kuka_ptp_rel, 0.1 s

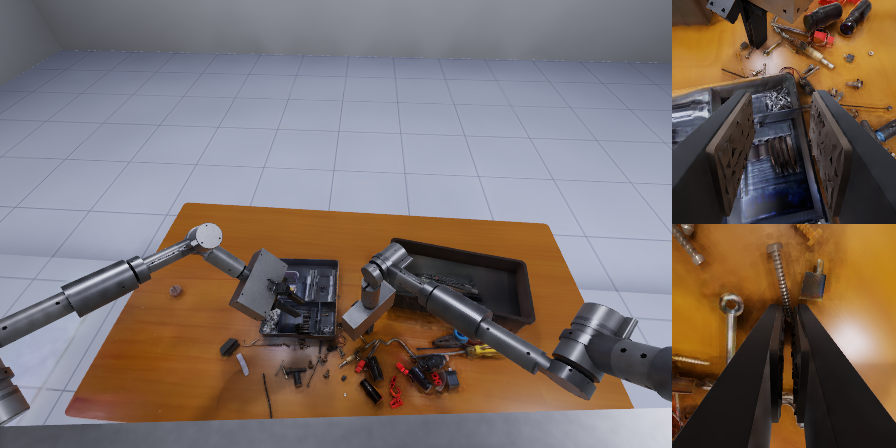R joints 136 -110 -112 -40 19 73 -1, 471 -95 12, 3 -4 -100, 65 -76 5, 3. L joints 56 94 -57 -63 -78 61 80, 476 94 139, -17 -69 -71, -97 25 0, 28. Torso joints 17. Base. Camera 88 -4 896, 66 -1 -75, -2 -100 -1

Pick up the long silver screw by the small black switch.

R: PTP_REL {A1 -1.02, A2 0.59, A3 -0.15, A4 -2.57, A5 0.00, A6 0.67, A7 -0.23}
R: GRIP(0.0)
L: GRIP(27.7)
